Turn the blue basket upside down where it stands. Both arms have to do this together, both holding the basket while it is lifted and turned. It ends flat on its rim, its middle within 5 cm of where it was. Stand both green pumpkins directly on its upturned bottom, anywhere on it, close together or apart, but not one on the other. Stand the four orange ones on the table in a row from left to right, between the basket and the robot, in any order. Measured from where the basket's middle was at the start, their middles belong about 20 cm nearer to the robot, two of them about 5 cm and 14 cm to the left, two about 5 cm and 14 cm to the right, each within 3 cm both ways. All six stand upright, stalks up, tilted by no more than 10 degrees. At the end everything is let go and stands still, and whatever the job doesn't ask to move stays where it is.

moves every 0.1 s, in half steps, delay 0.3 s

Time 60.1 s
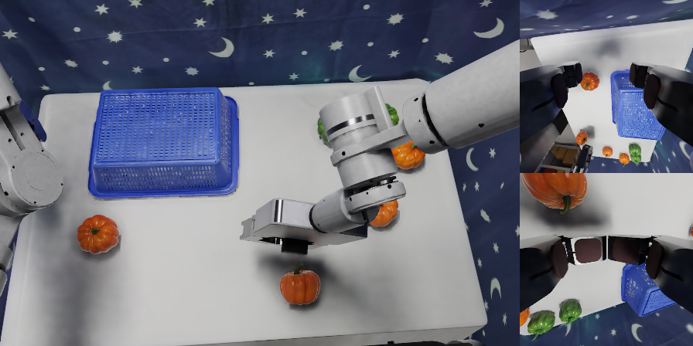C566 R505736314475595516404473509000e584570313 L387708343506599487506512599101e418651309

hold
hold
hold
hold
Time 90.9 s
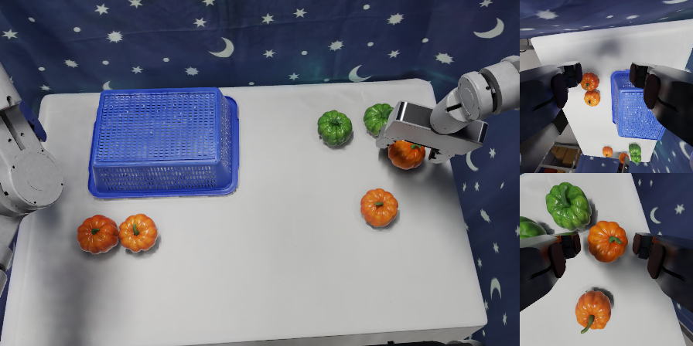C566 R583745371511595530594500466101e584564307 L387708343506599487506512599101e418651309

hold
hold
hold
hold
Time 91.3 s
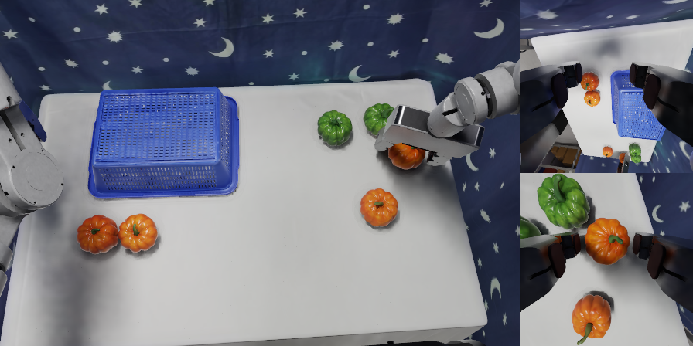C566 R583747371511595530594500466101e584566309 L387708343506599487506512599101e418651309

R500500500500500500492
R500500500500500500492
R500500500500500500492
R500500500500500500487
R500496500500500500506
R500490500
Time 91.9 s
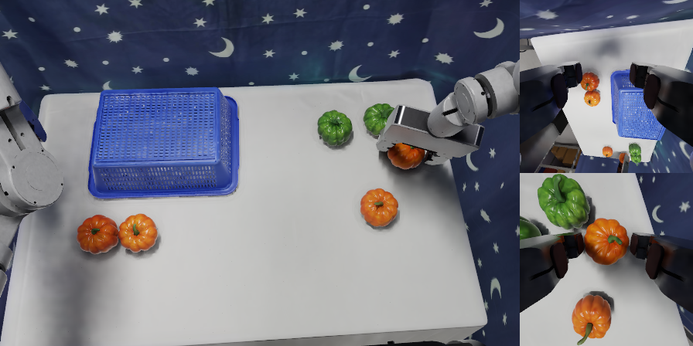C566 R583747371511595530594500466082e584566309 L387708343506599487506512599101e418651309

R500488500500500500508
R500488500
R500494500500500500505
hold
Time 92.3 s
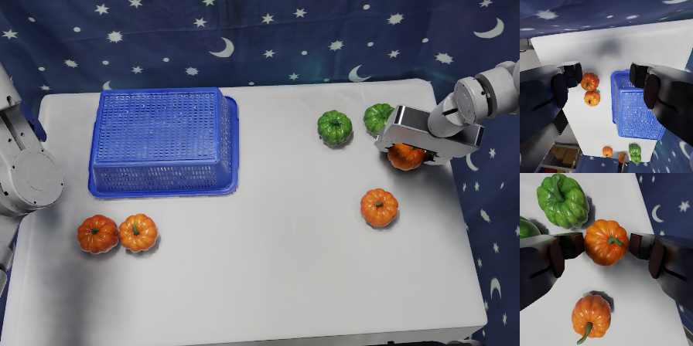C566 R583747371511595530594500466078e584566308 L387708343506599487506512599101e418651309

R498500499500500500505
R500500500500500500505
hold
R500488500
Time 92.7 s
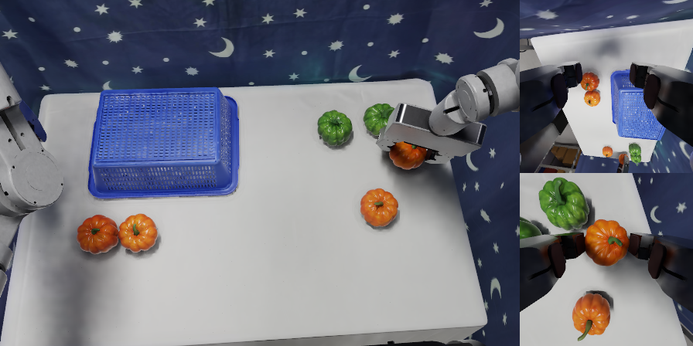C566 R584746371511595530594499466079e584564307 L387708343506599487506512599101e418651309

R498476499
R496442501
R496412499500498500500
R482390498498492499500
R470382494498486499500
R440400489496474499500
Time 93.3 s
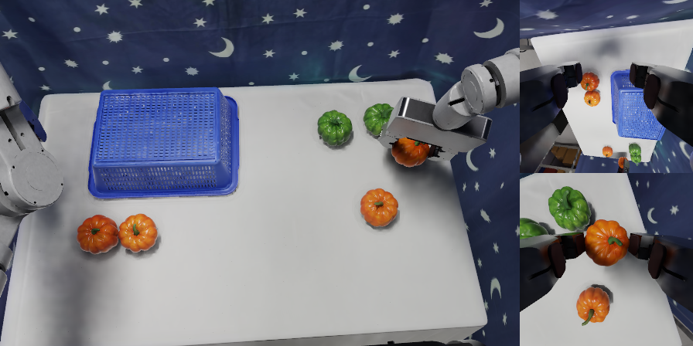C566 R583732369511595529595499467079e586556299 L387708343506599487506512599101e418651309

R417424477494464498500
R389458468492452499500
R371486458490442499500e508502509
R361498455492438499500
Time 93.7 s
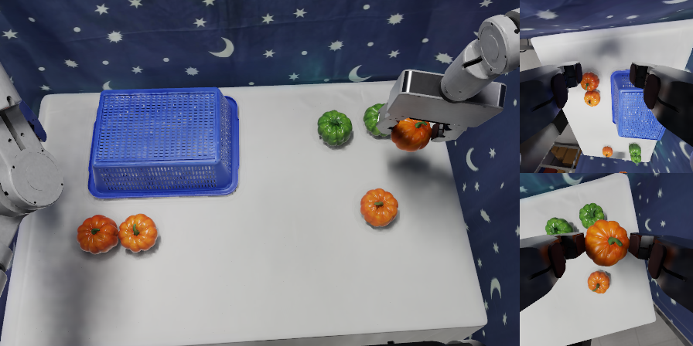C566 R569714365506596527599496490079e589547290 L387708343506599487506512599101e418651309

R361500450492438499500
R361500450494438500500
R361502450495438503500
R361502448494440504500
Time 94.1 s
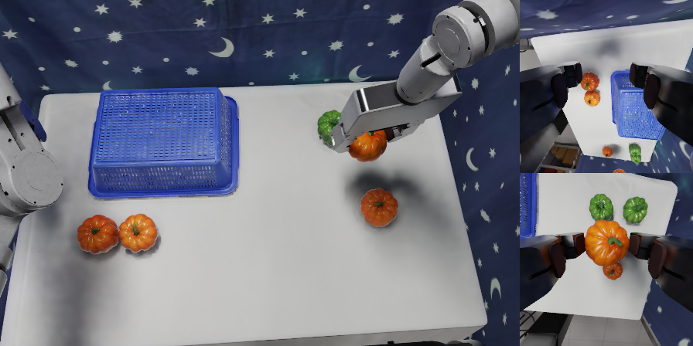C566 R544712357497598522596496529079e589547291 L387708343506599487506512599101e418651309

R361500448496440505500
R362500446498442506500
R362502446498444508500
R362502446499444510500e477550545
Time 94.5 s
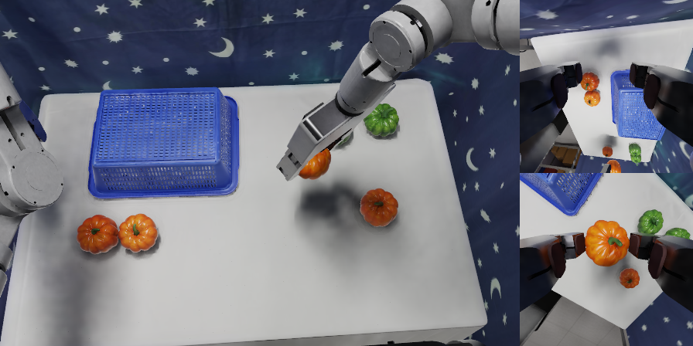C566 R511712345485598514568500573079e584554298 L387708343506599487506512599101e418651309

R362502444501444511500
R361504444502444513500
R362506444504446514500
R387530454504456512500
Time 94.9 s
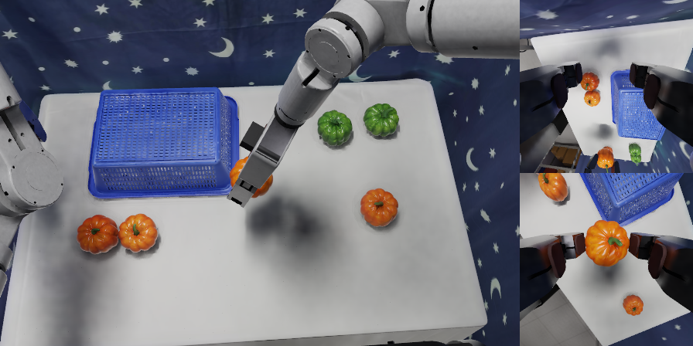C566 R486712336476597507537502593079e579562305 L387708343506599487506512599101e418651309

R407552461503464509500
R438584471502476507500
R459606478501484504500e472592535
R482610486499490502500e479590533
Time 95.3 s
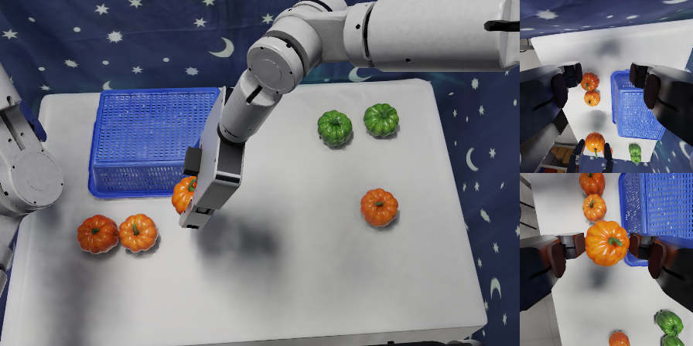C566 R463718327466594500502500600079e571576312 L387708343506599487506512599101e418651309

R487602489
R496582494
R500564494
R501538498
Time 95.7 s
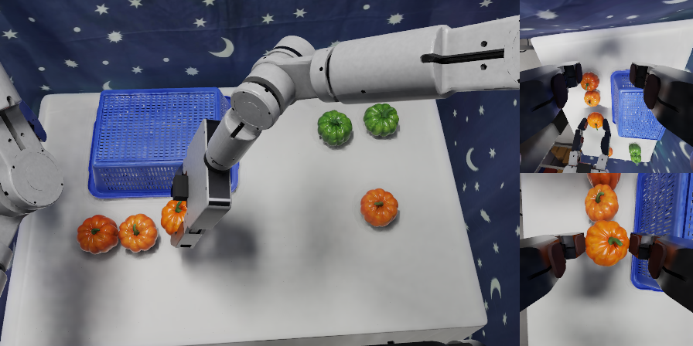C566 R456739325463593498495500600079e566591317 L387708343506599487506512599101e418651309

R501518498
R500506500
Re506508506
Re506508506
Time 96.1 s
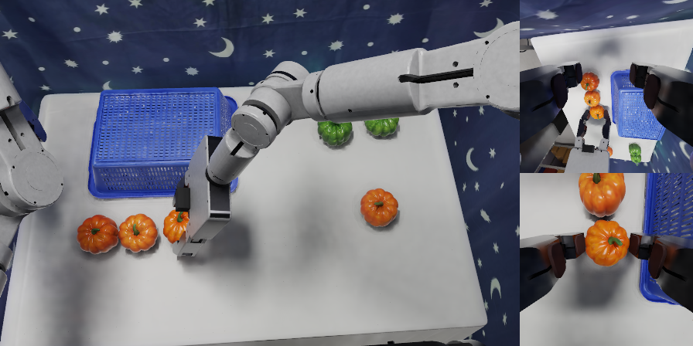C566 R456747324464593498495500600079e564599319 L387708343506599487506512599101e418651309

hold
hold
hold
R500500500502498501527
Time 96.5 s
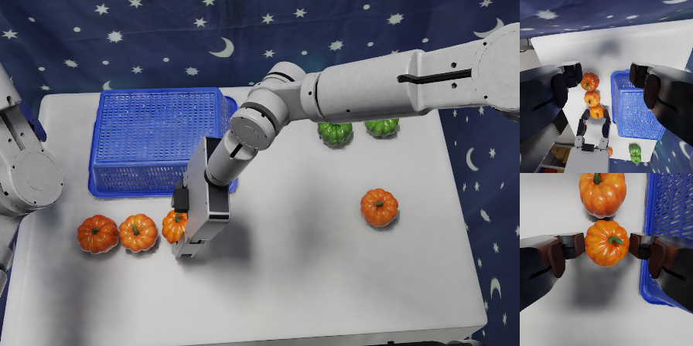C566 R455748324463593498494500600079e564600319 L387708343506599487506512599101e418651309

R500498500502498501527
R501498498500500500508
hold
R502478501
R506458500
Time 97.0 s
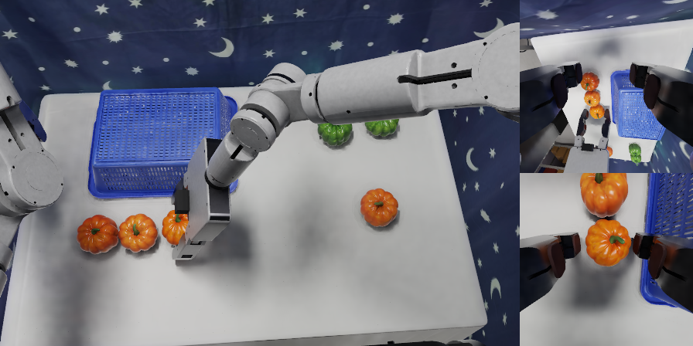C566 R455748323463593498494500600101e564599319 L387708343506599487506512599101e418651309

R518430504500504500500
R528412505499508497500e539438498
R565420513496524492500e547424490
R594432514492540491500
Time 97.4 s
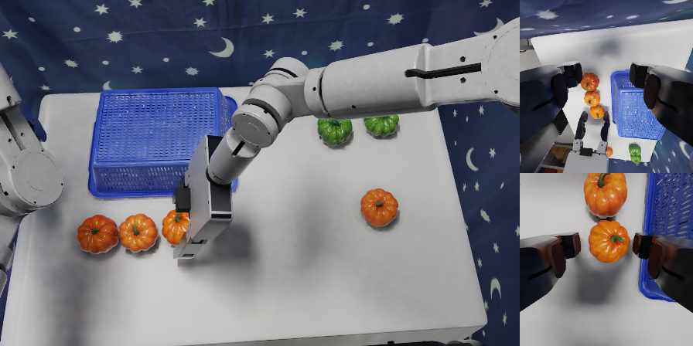C566 R458741323464593498495500600101e567593318 L387708343506599487506512599101e418651309

R625456518492552487500
R639472520490560484500
R647484521492562485500
R649490521494562487500
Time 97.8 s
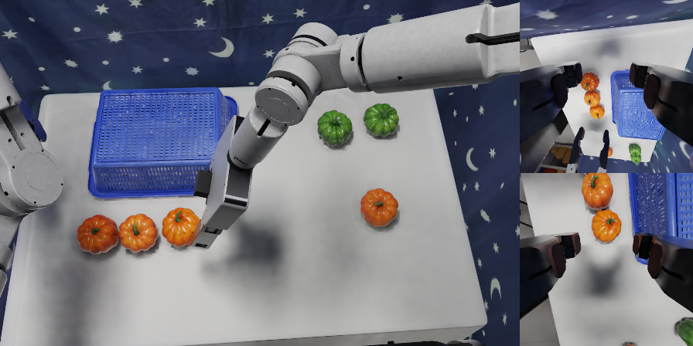C566 R480727325472596502529507596101e578575314 L387708343506599487506512599101e418651309

R649494521496562488500
R647496521497564489500
R647498519501562492500
R649500520502562492500
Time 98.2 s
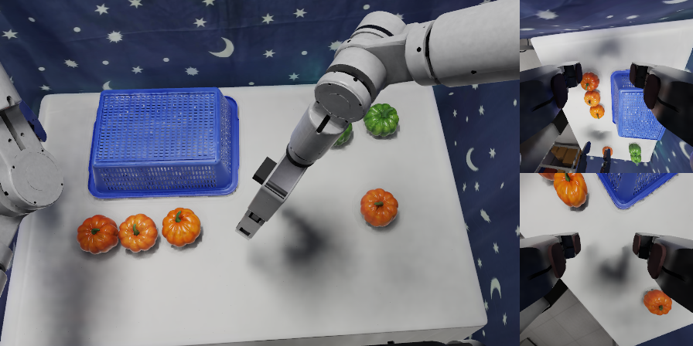C566 R511725328484598507570506571101e586560305 L387708343506599487506512599101e418651309

R648502517502562494500
R644504518504560495500
R634504515503554497500
R622506513505550497500
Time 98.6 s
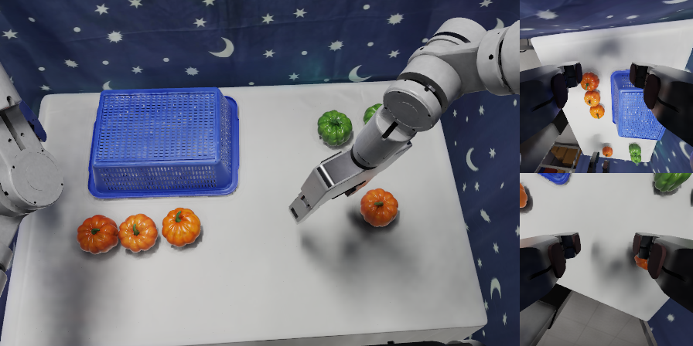C566 R541726332494599513595502532101e592551297 L387708343506599487506512599101e418651309

R582504508505534497500
R547502503503518499500
R520500502500508500500e514500502
R506500500
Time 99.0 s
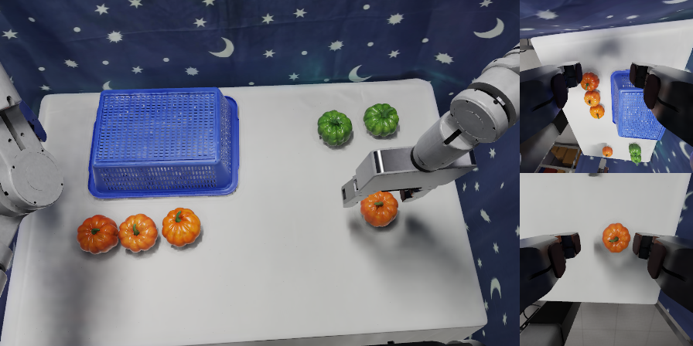C566 R562727335500599517600499502101e595547292 L387708343506599487506512599101e418651309

hold
hold
hold
R500512500
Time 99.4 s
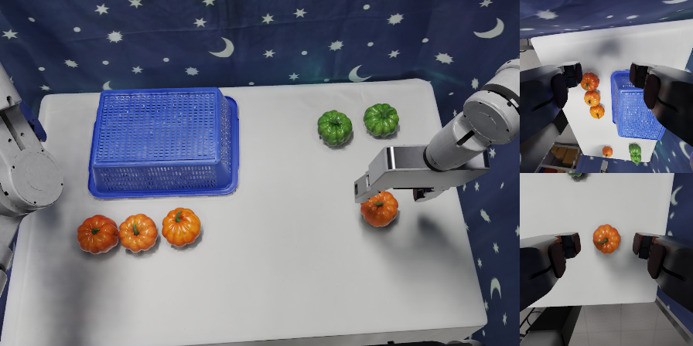C566 R564727335501598518600499499101e596547292 L387708343506599487506512599101e418651309

R499524502
R497540501
R499550502
R501546498
R503540499
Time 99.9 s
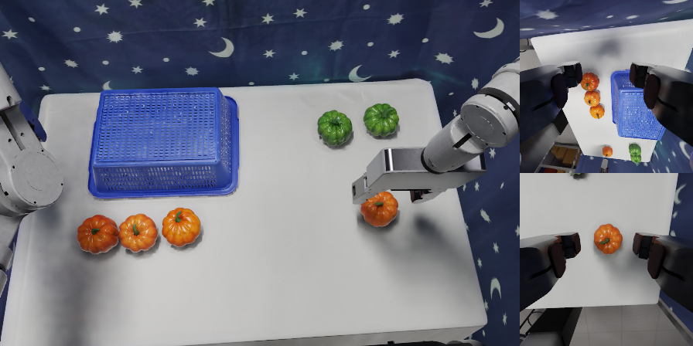C566 R563731336500598518600500499101e594549294 L387708343506599487506512599101e418651309

R502536501
R500536500
R500536500
R502536501
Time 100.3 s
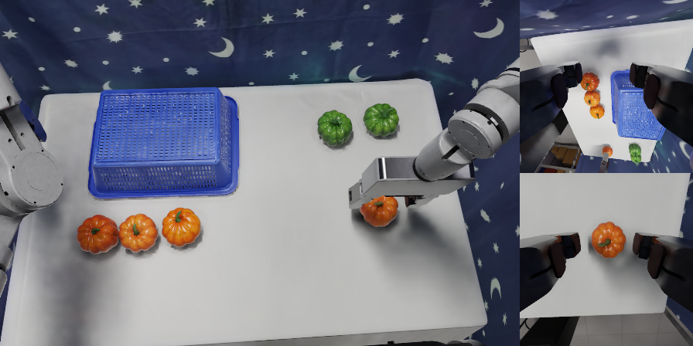C566 R563741336500598517600500499101e589555301 L387708343506599487506512599101e418651309

R500526500
R500518500
R500508500
hold
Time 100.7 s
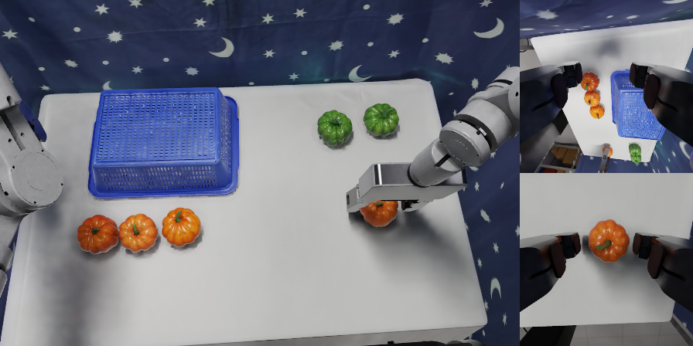C566 R563746337501598517600500499101e587559304 L387708343506599487506512599101e418651309

hold
hold
R501500498500500500492
R500500500500500500492
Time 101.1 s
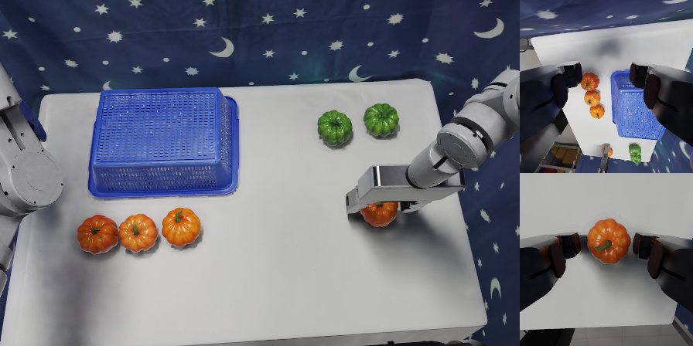C566 R563747337501598517600500499101e586560305 L387708343506599487506512599101e418651309

R500500500500500500489
R500500500500500500484
R500494500500500500505
R500490500
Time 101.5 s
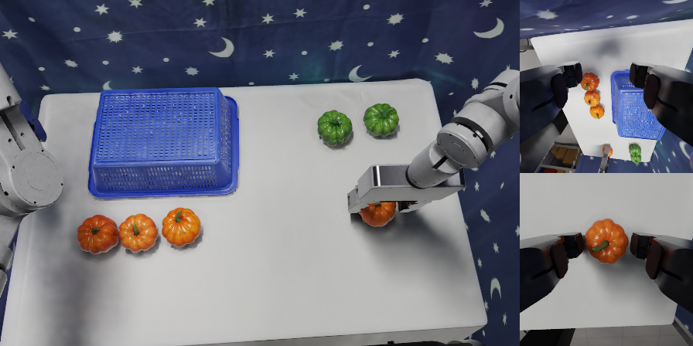C566 R563747337501598517600500499076e586560305 L387708343506599487506512599101e418651309

R500490500
R500488500
R500492500
R500498500500500500505
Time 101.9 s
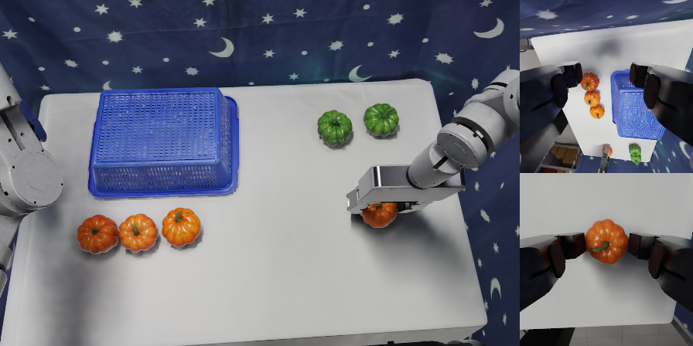C566 R564747336501599517600499499076e586560305 L387708343506599487506512599101e418651309

R500500500500500500505
hold
hold
R498488499
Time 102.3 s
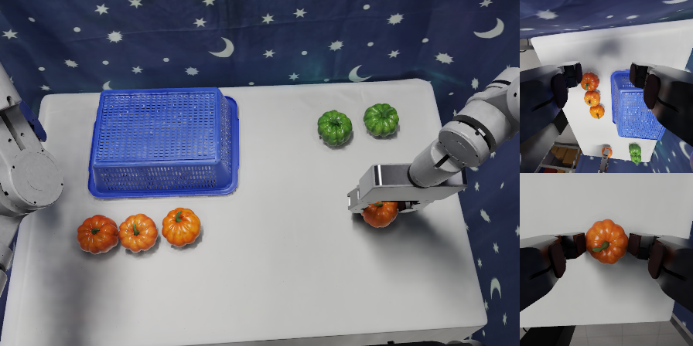C566 R564746336501599517600499498076e587558303 L387708343506599487506512599101e418651309

R498478499
R473458500500486500500
R449444496498474499500
R408458493496456499500
R377478489496442499500
R362492484496436501500
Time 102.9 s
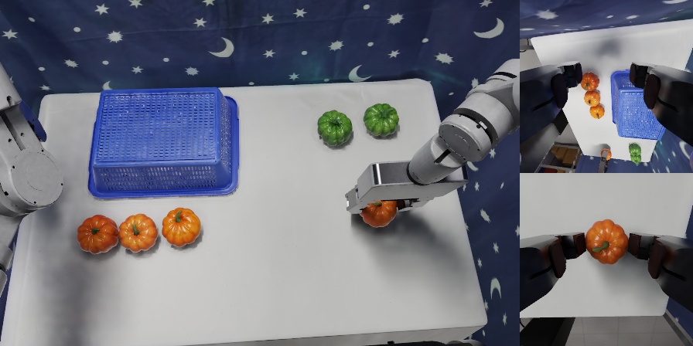C566 R559738335500599516600499508076e588556301 L387708343506599487506512599101e418651309

R361498480496434501500
R359500481497434501500
R358502479499434504500
R356502476499436504500
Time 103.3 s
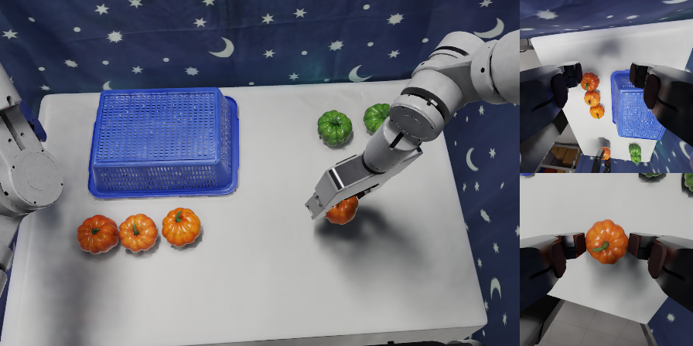C566 R532734333494599512585499552076e585559304 L387708343506599487506512599101e418651309

R354502475501436504500
R356506476503436505500e455572534
R363510476502438507500e456580532
R394532478500454506500
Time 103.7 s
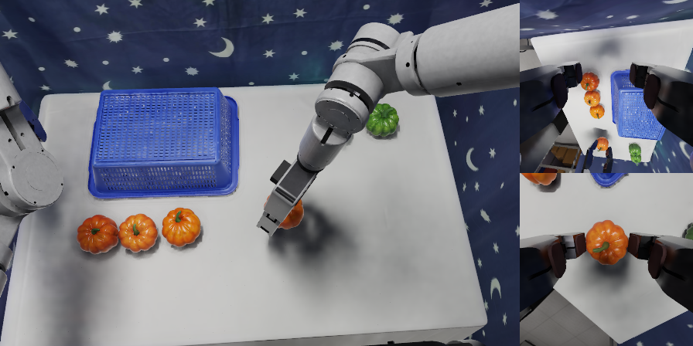C566 R502734330487599507550500587076e577570310 L387708343506599487506512599101e418651309

R427554485501470504500
R465558491501484503500
R487554494
R499536497
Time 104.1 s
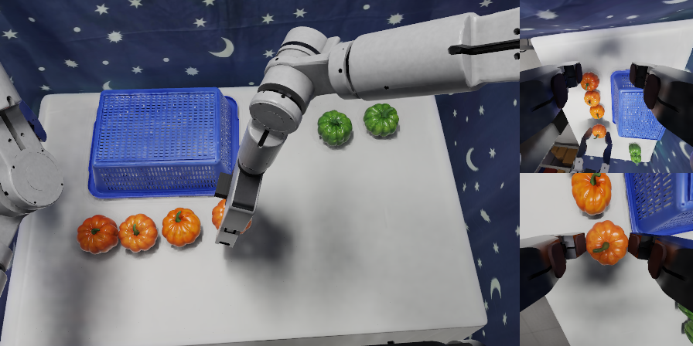C566 R479741326481598503515500599076e569584316 L387708343506599487506512599101e418651309

R501518498e501524511
R501506498e505516510
hold
hold
